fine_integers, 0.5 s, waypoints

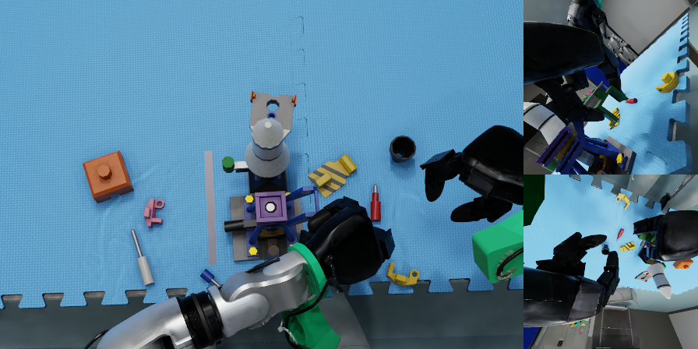R 285 -209 188, -14 34 -93, 67 72 16, 25, tips -3 66 134, -3 99 132, -43 38 56. L 275 -92 90, 63 -1 -78, 2 100 0, 47, tips 8 -58 135, 6 -111 136, -37 -38 67. Camera 79 29 1040, 29 -2 -96, -7 -100 0
28460,-20909,18820,-10056,-26695,-4012,2525,-256,6626,13373,-299,9858,13186,-4285,3841,5622,27520,-9230,8962,174,24616,-96,4680,839,-5823,13508,604,-11112,13638,-3749,-3759,6666

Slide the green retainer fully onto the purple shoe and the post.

28459,-20915,18818,-10063,-26683,-3996,3198,-250,6679,13361,-278,9775,13162,-4285,3842,5618,25344,-4899,16238,-5619,27311,-3045,0,839,-5824,13508,600,-11128,13641,-3749,-3759,6664
